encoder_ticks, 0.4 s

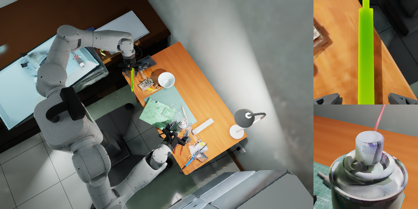R joints -110 -56 87 -107 26 13 11, 448 -212 95, 84 38 -38, 41 -91 0, 78. L joints 32 -33 -8 -77 -6 -15 -71, 372 248 30, -19 -36 -91, -88 48 0, 35. Camera 193 -372 1393, 15 26 -95, 86 -51 0
796,1415,3040,826,2349,2192,2178,78,2410,1669,1959,1172,1983,1875,1243,35

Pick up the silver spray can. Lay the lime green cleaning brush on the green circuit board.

844,1400,3011,862,2338,2195,2175,79,2424,1654,1966,1192,1993,1868,1261,34
